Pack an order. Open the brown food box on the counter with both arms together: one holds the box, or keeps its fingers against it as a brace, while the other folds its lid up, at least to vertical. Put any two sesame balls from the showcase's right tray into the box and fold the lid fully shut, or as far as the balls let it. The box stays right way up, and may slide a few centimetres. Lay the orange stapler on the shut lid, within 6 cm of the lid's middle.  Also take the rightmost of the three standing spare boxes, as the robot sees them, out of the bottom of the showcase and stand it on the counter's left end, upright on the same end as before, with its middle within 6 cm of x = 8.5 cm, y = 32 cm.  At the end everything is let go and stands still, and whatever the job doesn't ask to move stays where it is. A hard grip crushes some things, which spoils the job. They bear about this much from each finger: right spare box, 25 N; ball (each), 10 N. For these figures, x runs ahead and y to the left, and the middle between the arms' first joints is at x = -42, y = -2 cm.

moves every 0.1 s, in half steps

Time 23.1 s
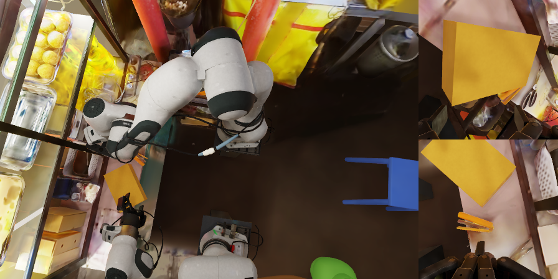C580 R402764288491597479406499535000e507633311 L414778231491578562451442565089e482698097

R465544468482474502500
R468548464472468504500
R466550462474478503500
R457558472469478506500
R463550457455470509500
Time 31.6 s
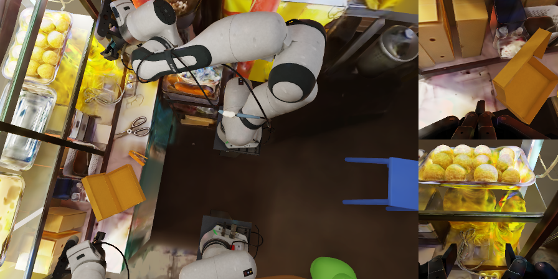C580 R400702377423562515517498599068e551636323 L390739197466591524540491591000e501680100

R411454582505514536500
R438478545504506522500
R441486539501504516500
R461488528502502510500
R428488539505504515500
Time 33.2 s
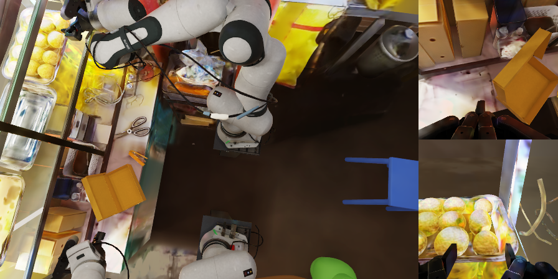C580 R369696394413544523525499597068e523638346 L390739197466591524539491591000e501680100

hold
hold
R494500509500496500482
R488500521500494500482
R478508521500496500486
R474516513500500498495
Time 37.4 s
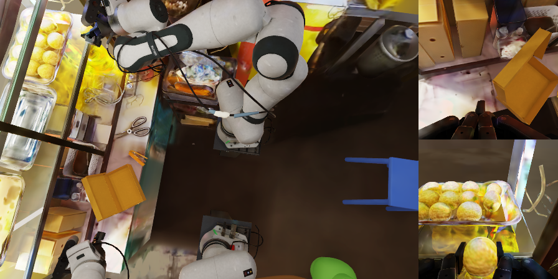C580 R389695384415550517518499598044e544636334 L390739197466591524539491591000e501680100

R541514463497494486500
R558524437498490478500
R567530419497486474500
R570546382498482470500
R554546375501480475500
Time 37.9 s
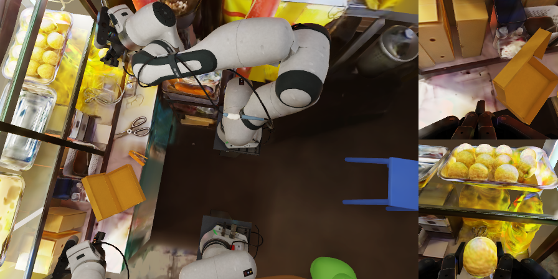C580 R404703361426568505504498600044e557637318 L390739197466591524539491591000e501680100

R521554365502478481500
R507554366503480483500
R500554361503480485500
R502554361505478485500
R498554364505478485500
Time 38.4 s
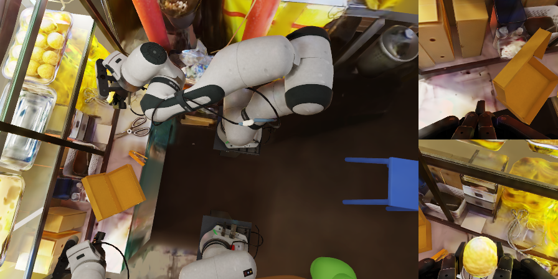C580 R406718325438578493482495598044e558637315 L390739197466591524539491591000e501680100

R498556364503478485500
R497554364503478485500
R496552362503478485500
R496552362503480485500
R496554362503480485500
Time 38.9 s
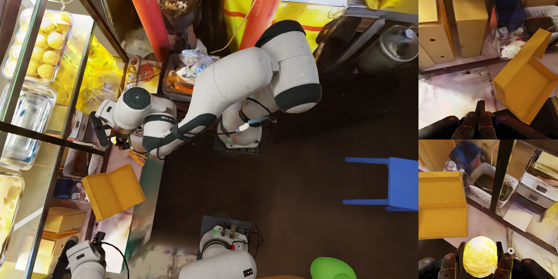C580 R407732288452586484461495592044e544633315 L390739197466591524539491591000e501680100

R496552362503478485500
R494552360503478485500
R491562365503480485500
R488570370503482487500
R480582392504490489500
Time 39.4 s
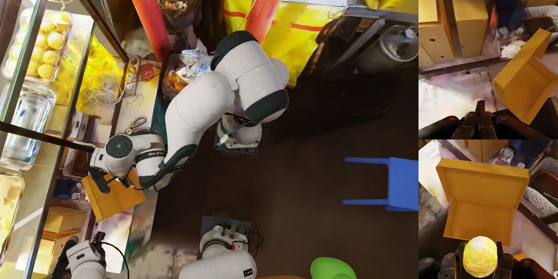C580 R406748253468592479443499582044e520632307 L390739197466591524539491591000e501680100

R475586407504494491500
R469596429505498493500
R467600437505502493500
R464606444505504495500
R464606446505504495500
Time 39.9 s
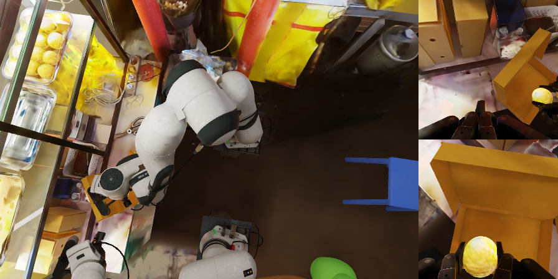C580 R400774235475595483443500582044e494639296 L390739197466591524539491591000e501680100

R477562468e436538478
R490516490e476512501
R496486509
R505496505
R505508495
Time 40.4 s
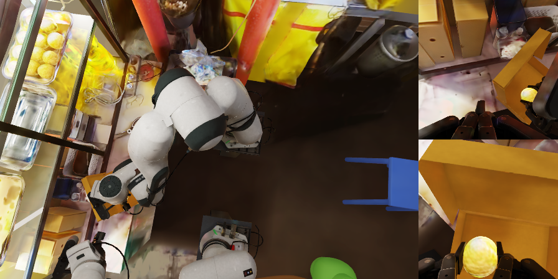C580 R398779233475596484443499582044e487643294 L390739197466591524539491591000e501680100

R498504500
hold
hold
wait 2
R496532501
R493564504
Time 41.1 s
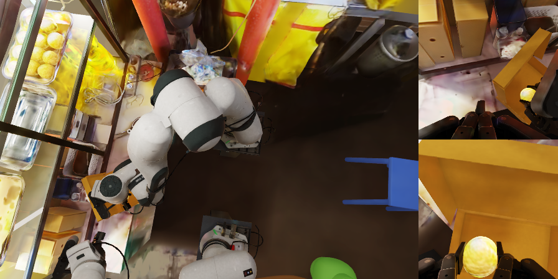C580 R398783233476596484443499582044e485645293 L390739197466591524539491591000e501680100

R486586503
R484580503
R490548500
R496528499
R500510498
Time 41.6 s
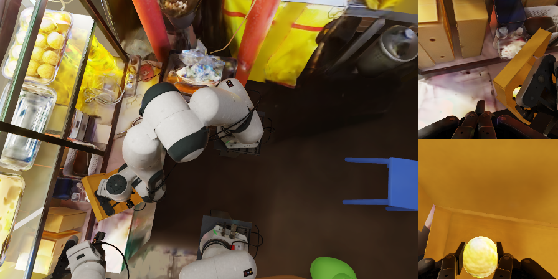C580 R395797233475595484443499582044e476653288 L390739197466591524539491591000e501680100

R502510500
R502508500500502500510
R502508502500502500509
R502506500500500500507
R498498500
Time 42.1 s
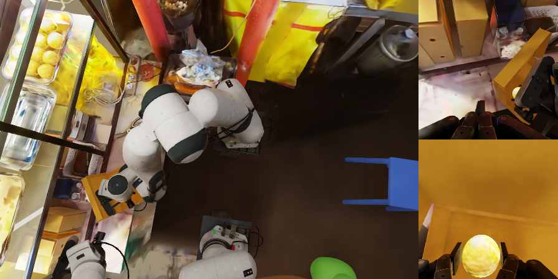C580 R396798233475595484444499583054e476653288 L390739197466591524539491591000e501680100

R502460502
R508422500
R517396503500500500528
R522404508500500500528
R527406523498498500524
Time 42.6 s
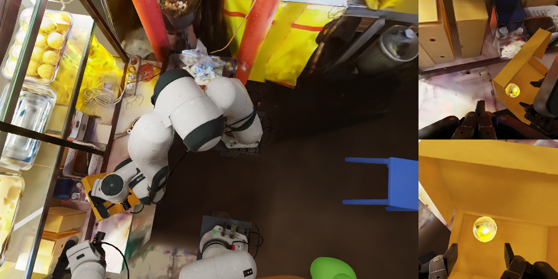C580 R398778234474595483444499583070e489643295 L390739197466591524539491591000e501680100

R533394540496498503516
R540384555495498505507
R544390556495498507500
R535404570495502507500
R524408589496508509500
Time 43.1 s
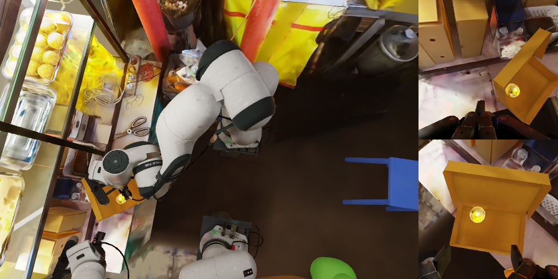C580 R405749249467592480444498583082e517632305 L390739197466591524539491591000e501680100

R516424615496516511500
R510438629497522513500
R503450636497524515500
R499450635497524515500
R501452633497524515500
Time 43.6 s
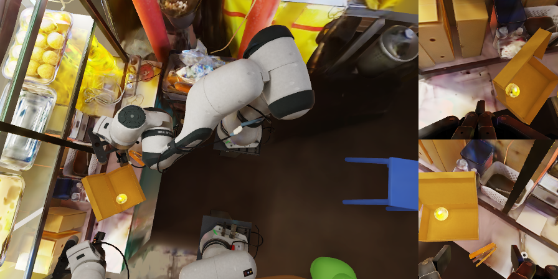C580 R406733283452587486464495593082e542632311 L390739197466591524539491591000e501680100

R501450635497526515500
R501450635497526515500
R499452635497524515500
R499452635497524515500
R499452635497526515500
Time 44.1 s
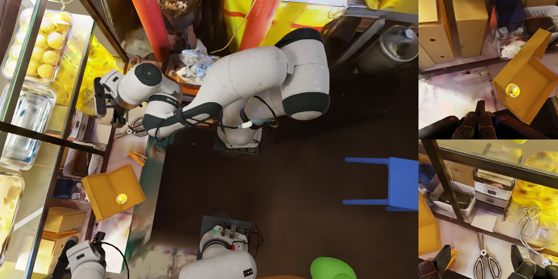C580 R405721316439579495485495599082e555636312 L390739197466591524539491591000e501680100

R501452635497526515500
R499450633497524515500
R491450635497524515500
R482448632497524517500
R459454621501520522500
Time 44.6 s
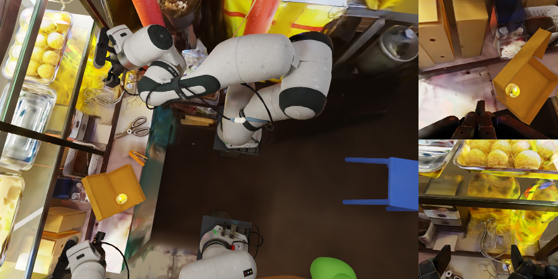C580 R403705355428568510512498599082e556636314 L390739197466591524539491591000e501680100

R441458610501518526500
R416462589502514530500
R407464576504510532500
R439480541504506520500
R436492538503504516500
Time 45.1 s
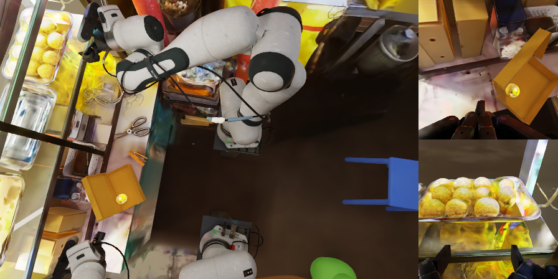C580 R385697374416550520523499597082e537633329 L390739197466591524539491591000e501680100

R419484541503504516500
R387494546503504514500e387510566
R379508537503502505500e374510540
R420504520e419508521
R459502517e457506511
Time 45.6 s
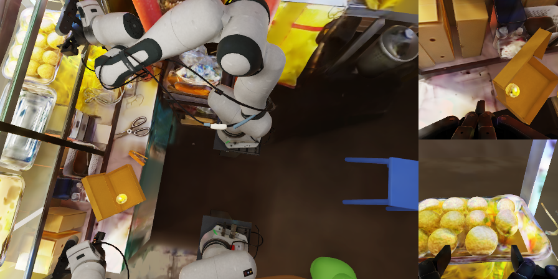C580 R366696380413544522524499597082e521635338 L390739197466591524539491591000e501680100

R489502508
hold
hold
hold
hold
R479512498500492500483
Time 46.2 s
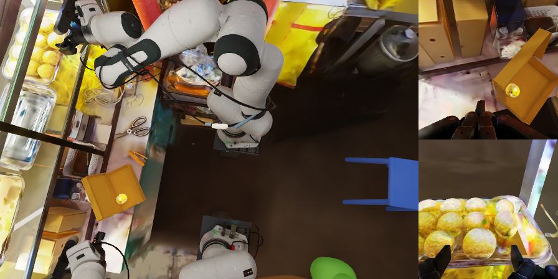C580 R365696381413544521523499597080e519635339 L390739197466591524539491591000e501680100

R457522499500482498483
R452530504496484493487
R462528514498494488500
R471522506498500482500
R473522497498502478500
